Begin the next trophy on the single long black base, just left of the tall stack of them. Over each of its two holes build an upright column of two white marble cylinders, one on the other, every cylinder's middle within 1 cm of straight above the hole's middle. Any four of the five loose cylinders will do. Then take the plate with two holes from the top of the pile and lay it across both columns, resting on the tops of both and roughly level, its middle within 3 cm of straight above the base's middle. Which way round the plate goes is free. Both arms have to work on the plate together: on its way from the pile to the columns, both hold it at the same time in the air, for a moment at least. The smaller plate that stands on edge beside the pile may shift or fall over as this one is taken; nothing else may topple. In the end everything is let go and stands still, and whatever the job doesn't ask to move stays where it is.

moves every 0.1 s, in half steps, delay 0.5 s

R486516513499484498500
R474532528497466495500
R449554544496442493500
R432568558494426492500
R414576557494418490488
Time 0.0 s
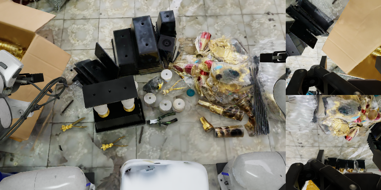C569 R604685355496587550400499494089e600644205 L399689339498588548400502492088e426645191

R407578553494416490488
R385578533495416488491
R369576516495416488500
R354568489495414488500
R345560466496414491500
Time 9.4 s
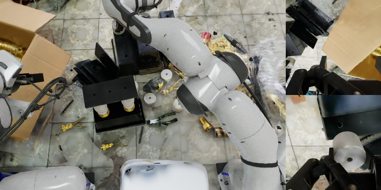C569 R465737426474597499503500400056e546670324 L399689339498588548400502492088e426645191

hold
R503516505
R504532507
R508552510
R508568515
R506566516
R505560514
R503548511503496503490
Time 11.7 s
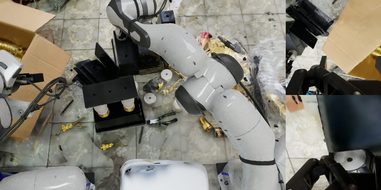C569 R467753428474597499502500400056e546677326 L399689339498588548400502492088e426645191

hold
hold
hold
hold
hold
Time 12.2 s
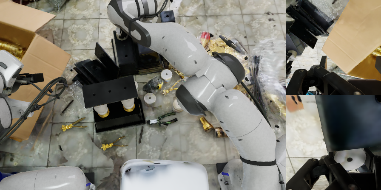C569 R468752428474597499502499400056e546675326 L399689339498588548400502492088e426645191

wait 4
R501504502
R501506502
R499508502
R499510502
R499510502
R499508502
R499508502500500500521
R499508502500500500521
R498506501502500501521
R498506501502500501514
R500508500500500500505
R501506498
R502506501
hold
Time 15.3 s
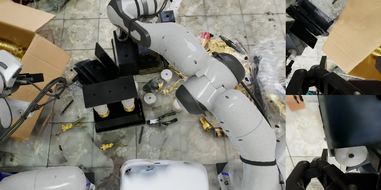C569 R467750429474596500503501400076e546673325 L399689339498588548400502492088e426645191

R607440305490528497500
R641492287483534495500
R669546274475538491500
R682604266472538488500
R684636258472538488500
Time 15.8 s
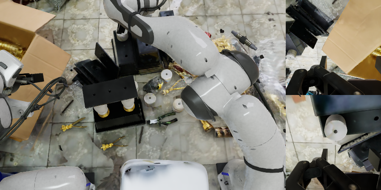C569 R467727420472596505503506400076e549655315 L399689339498588548400502492088e426645191

R671668259472532488500
R660682264475524491500
R636686288481518495500
R606660324490514499500
R573634360495514503500
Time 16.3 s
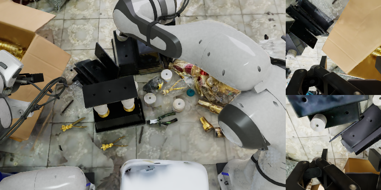C569 R477706399470594514485510402076e564628292 L399689339498588548400502492088e426645191

R556624387499514504500
R533624416499512504500
R515626438498512506500
R500608469499508504500
R492592492
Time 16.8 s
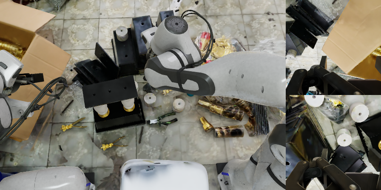C569 R501737365477597507474501403076e581619281 L399689339498588548400502492088e426645191

R492560506
R491532512
R489510516
R490498514
R492496512
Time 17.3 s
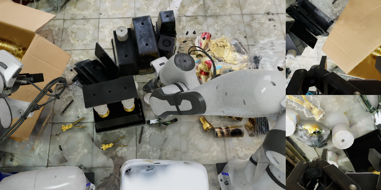C569 R506759350475597507470500405076e577620281 L399689339498588548400502492088e426645191

R495496511
R495498509
R498500506
hold
hold
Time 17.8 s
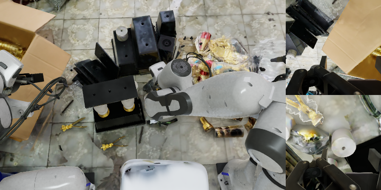C569 R505765350477597508470501405076e570622283 L399689339498588548400502492088e426645191

hold
hold
hold
hold
hold
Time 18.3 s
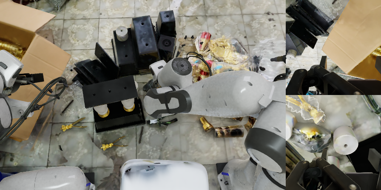C569 R505765351475597508468500405076e570623283 L399689339498588548400502492088e426645191

R499506502500482506500
R499510502500478508500
R500518506501458513500
R500524506500448515500
R495520503498452514500
R493524504499444518500
R487528503499446518500
R483534502499446518500
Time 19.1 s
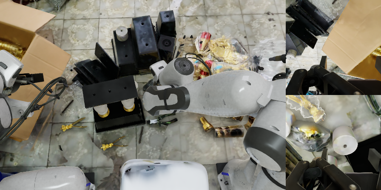C569 R505766351472596507475500403076e570623284 L399689339498588548400502492088e426645191

R479542501499464512500
R475550499498478508500
R472548495497488503500
R473542493497494503500
R480528497
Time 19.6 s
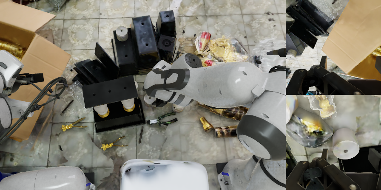C569 R505770352462593497508500400076e568625289 L399689339498588548400502492088e426645191

R487514501
R495502503
R497496503
R498494501499500502460
R498496499500500500460
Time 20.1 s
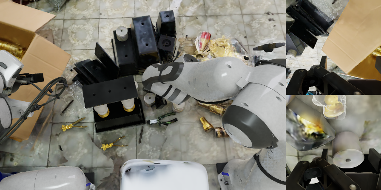C569 R502778352459591492520500402076e563630295 L399689339498588548400502492088e426645191

R499496498498498499460
R499498496498498499460
R501498496498498499460
R501498498498498499460
R501498498500500500460
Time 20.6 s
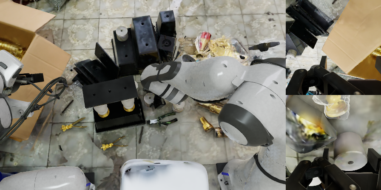C569 R501780352459591492520500402068e561631297 L399689339498588548400502492088e426645191

hold
hold
hold
hold
R501480498
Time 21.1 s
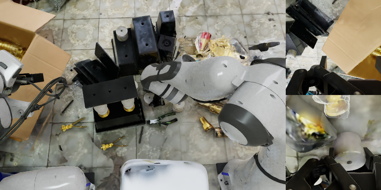C569 R501780352459591492520500402055e562631296 L399689339498588548400502492088e426645191

R501462498
R502424501
R503390503
R510356517
R513336528499506502490
R518324542498508501490
R520322549498508501490
R518324557498508501490
R514326564499508502490
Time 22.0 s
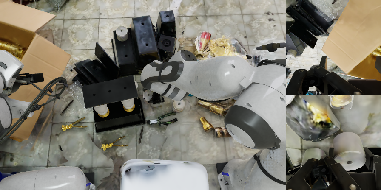C569 R500772354460591491522500402055e566628294 L399689339498588548400502492088e426645191

R503330573499510502490
R495336579499508502490
R472352596498508501490
R453368612498508499490
R422406628498510499490
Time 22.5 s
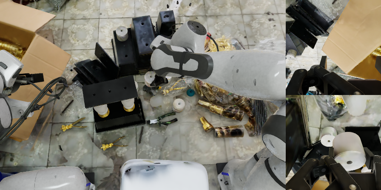C569 R503741364460591492520500402055e581620284 L399689339498588548400502492088e426645191

R397440644499510498490
R372486650497510497490
R357516654497510495490
R348538654497510497490
R343546652498510499490
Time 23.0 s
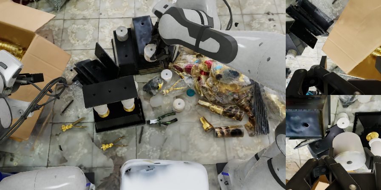C569 R501711379457590494516501401055e585619283 L399689339498588548400502492088e426645191

R353558651498510501490
R362568651497510503490
R406594632496510505490
R444610615498508506490
R468604580500506508490
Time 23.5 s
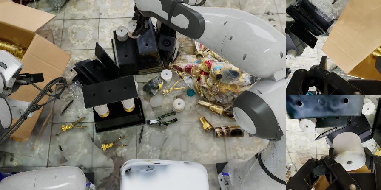C569 R483707402459591497510501401055e569630300 L399689339498588548400502492088e426645191

R479594548500506508490
R475574524500504508490
R470560512504500509490
R467536508504500509490
R467518508503500511490
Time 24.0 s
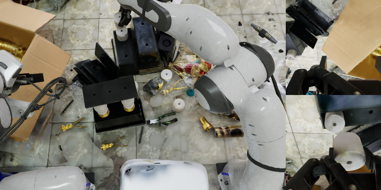C569 R470724424461592498505500400055e555653320 L399689339498588548400502492088e426645191

R471506507503500511490
R473500507504500509490
R474500505504498509490
R474500505504498509490
R476502504502498507490
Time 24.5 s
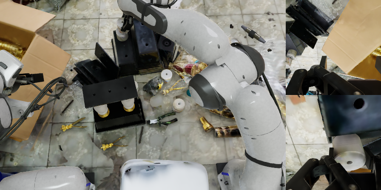C569 R471738427462592497502498400055e554661325 L399689339498588548400502492088e426645191

R484504504
R493504504
R496502505
R499500504
hold
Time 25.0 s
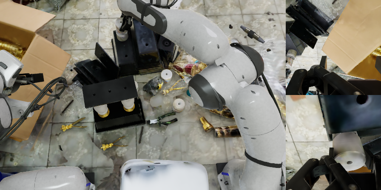C569 R469738428459591498503499400055e554662325 L399689339498588548400502492088e426645191

hold
hold
hold
R501500496
R501500496
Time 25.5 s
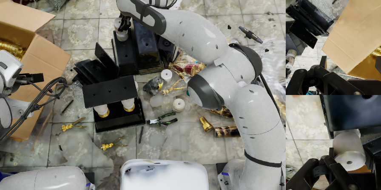C569 R467739428458591498503500400055e553663326 L399689339498588548400502492088e426645191

R501500496
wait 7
R503506497
R504510495
R505516495
R505520495
R505518497
R502516499
R502510501
R502506501
R501504502503500503522
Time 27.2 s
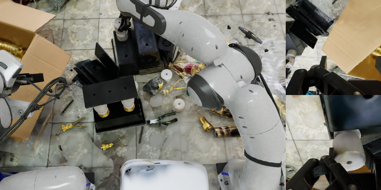C569 R467740428458591498503499400055e553663326 L399689339498588548400502492088e426645191

R501502502503500503522
R501502502503502503522
R502502499502502501515
R504502495500500500506
R504500495
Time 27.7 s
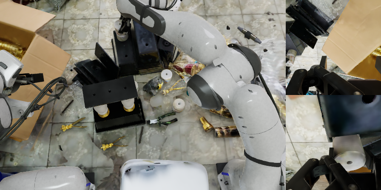C569 R468742428459591497503498400055e553664326 L399689339498588548400502492088e426645191

R503498497
R502498499
hold
hold
hold
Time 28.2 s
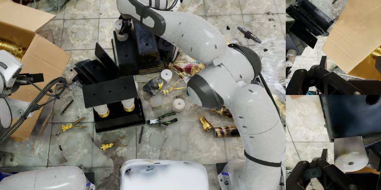C569 R468742428458591498503500400077e553663326 L399689339498588548400502492088e426645191

hold
R502482501
R506464502
R514434493500504500500
R525414486500506500500
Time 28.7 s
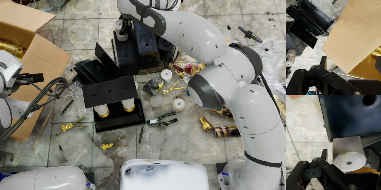C569 R468742428458591498503500400077e554662325 L399689339498588548400502492088e426645191

R546410454497528497500
R547434450495530496500
R564438426493548494500
R584448403494564492500
R607450382494580490500
R631462362494586490500
R650480344492588492500
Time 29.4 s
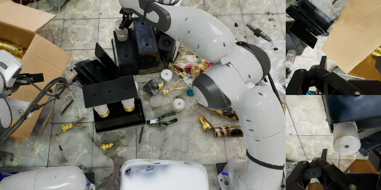C569 R470730427456590502498501400077e556654321 L399689339498588548400502492088e426645191

R671522335489590493500
R684558333487590494500
R675588343487588494500
R625572383492566498500
R600556405497562503500
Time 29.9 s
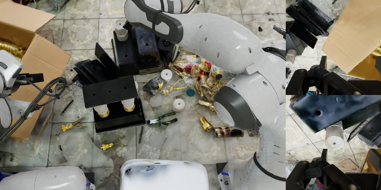C569 R481715416460590520459501409077e565633303 L399689339498588548400502492088e426645191

R563526443499548504500
R557544451501554502500
R540534474501544502500
R543556472502554501500
R533544486502546501500
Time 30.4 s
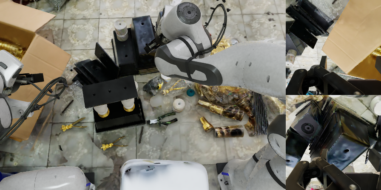C569 R509725390478593531420501440077e584619283 L399689339498588548400502492088e426645191

R524566488502556501500
R514554502504546501500
R510580503502556501500
R505566514502546501500
R503592528502544499500
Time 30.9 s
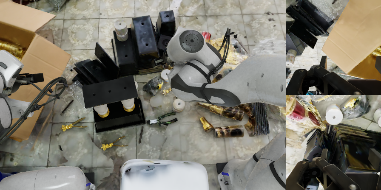C569 R518735378487593534407500464077e589618278 L399689339498588548400502492088e426645191

R499612543504542499500
R499610556504534499500
R496600567505522497500
R494564569505514497500
R494532567507510498500
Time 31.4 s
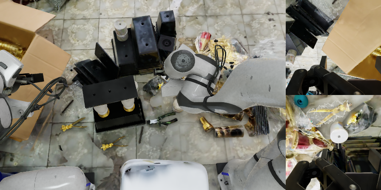C569 R522748371496593535400500491077e585619281 L399689339498588548400502492088e426645191

R496510561509508498500
R497498555509508498500
R498496551509508498500
R499496549507506498500
R499500541507506498500
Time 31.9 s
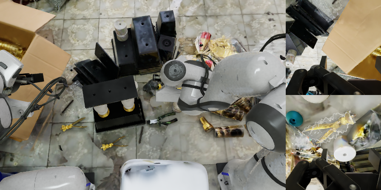C569 R522765371501594534400500504077e575623291 L399689339498588548400502492088e426645191

R498502529
R498502516
R498502506
hold
R501496496
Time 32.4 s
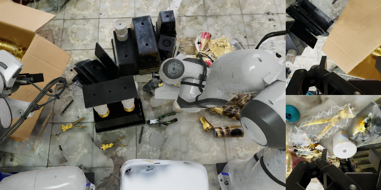C569 R522765375502593536400499506077e573625293 L399689339498588548400502492088e426645191

R502496494
R504496495
R504496495
R503494497
R503494497
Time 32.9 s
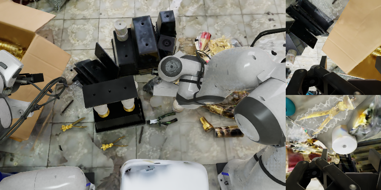C569 R521766379503593538400500508077e571626295 L399689339498588548400502492088e426645191

R503494497
R503494497
R503496497
R503498497
R503500497
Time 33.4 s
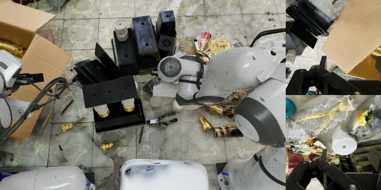C569 R521766379503593538400500508077e571626294 L399689339498588548400502492088e426645191

R504500495
R504502495
R501500496
hold
hold
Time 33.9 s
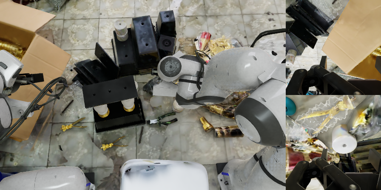C569 R521766379503592538400500508077e571626294 L399689339498588548400502492088e426645191

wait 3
R500516506
R501530511
R501548519
R497566526
R492572531
R486574536
R482566535
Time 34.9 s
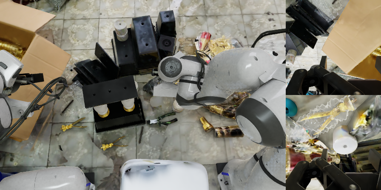C569 R522766378504593538400501508077e571626294 L399689339498588548400502492088e426645191

R480556534
R478540527
R479528523
R481520518
R483516516
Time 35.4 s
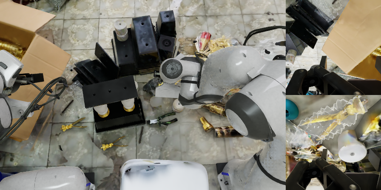C569 R525774380505593537400502508077e567629298 L399689339498588548400502492088e426645191

R484514514501498504460
R484514512501498504460
R489514511501498504460
R494512509499500502460
R498508506499500502460
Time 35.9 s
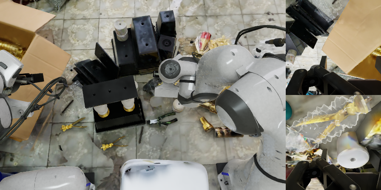C569 R524778382505593537400502508077e563632301 L399689339498588548400502492088e426645191

R498508501499500502460
R500508500498500501460
R501508498
R501508498
R501508498
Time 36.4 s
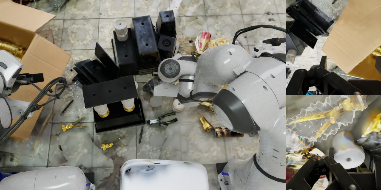C569 R522778384503593538400501507055e562634302 L399689339498588548400502492088e426645191

R501508498
R501488496
R502470494
R504434485
R505396474
R512360441
R516334409
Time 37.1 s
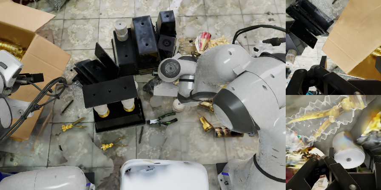C569 R522778384503593538400500508055e563633302 L399689339498588548400502492088e426645191

R523324376
R530324353
R535328342
R536334338
R523332353
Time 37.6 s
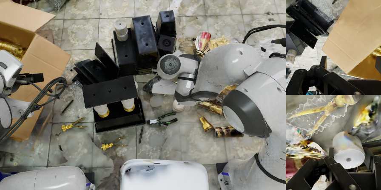C569 R520770383502593537400499508055e568629298 L399689339498588548400502492088e426645191

R511328368
R476342429499516498490
R448358486499534498490
R421398553499552498490
R400434599497562497490
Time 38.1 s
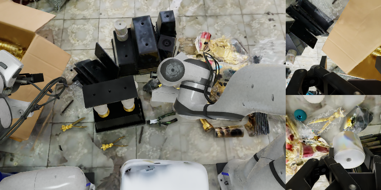C569 R519742363502593538400499509055e589618275 L399689339498588548400502492088e426645191

R390468630495568496490
R384488645493572494490
R382492652491574494490
R378488651493574496490
R381484642493570496490
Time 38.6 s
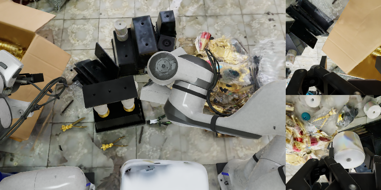C569 R512715356507592539403497524055e598617265 L399689339498588548400502492088e426645191

R403480604494554498490
R403466598498548501490
R422458574499538502490
R430478568498540501490
R434498561496538501490
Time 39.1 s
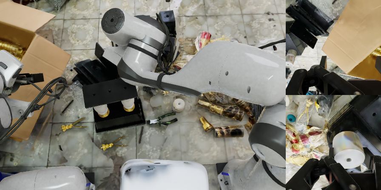C569 R495714382524592530422499563055e570624287 L399689339498588548400502492088e426645191

R444510547496532501490
R446524537498524501490
R449526528499518504490
R464538505497516503490
R475548491497514503490
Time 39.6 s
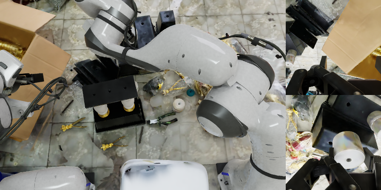C569 R481714399531592523443499582055e550644305 L399689339498588548400502492088e426645191

R489552478498512501490
R498550468498512501490
R501548465499512504490
R505550458497512503490
R510552457498508501490
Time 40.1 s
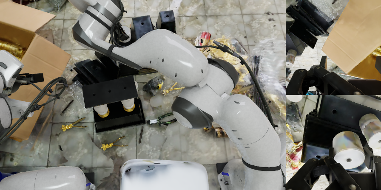C569 R474725407534592518455500589055e539665314 L399689339498588548400502492088e426645191

R512548456496506501490
R511540459
R510532463
R508508469
R505488472
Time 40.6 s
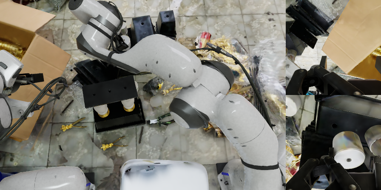C569 R473741406535592516461499592055e538669315 L399689339498588548400502492088e426645191

R505482472
R505482472
R505482472
R505482472
R505482474
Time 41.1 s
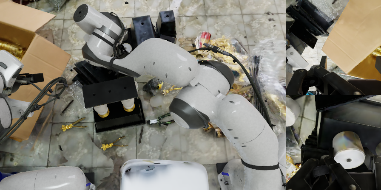C569 R474753404536592515462500593055e538669315 L399689339498588548400502492088e426645191

R507484481
R507490489
R507496496
R506502500
R501506502
